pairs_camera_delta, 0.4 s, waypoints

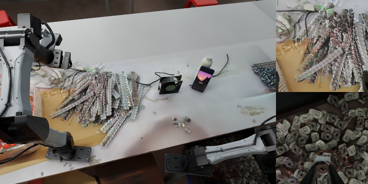R 668 404 917, 18 60 78, -8 80 -59, 15. L -334 -120 704, 2 9 100, 100 9 -2, 98. Camera 842, 3 -57 -82

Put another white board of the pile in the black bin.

R: position x=+29 y=+32 z=+57 rotation rx=+1.4 ry=+2.0 rz=-2.2 grip=-6 | L: position x=+0 y=+0 z=+0 rotation rx=+0.0 ry=+0.1 rz=+0.0
